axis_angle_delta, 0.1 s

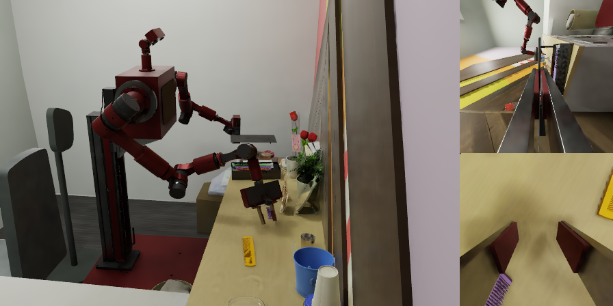R 561 -314 41, 30 -40 -87, -85 -52 -5, 46. L 362 503 138, 14 -99 -1, -1 1 -100, 2. Camera 564 -1837 882, -10 93 -34, 99 10 0

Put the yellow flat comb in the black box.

right position: -3.8 -11.8 -0.9; rotation: -0.25 0.06 -0.97 15.7; gripper: 4.5
left rotation: -0.14 -0.96 -0.23 0.1; gripper: 0.0
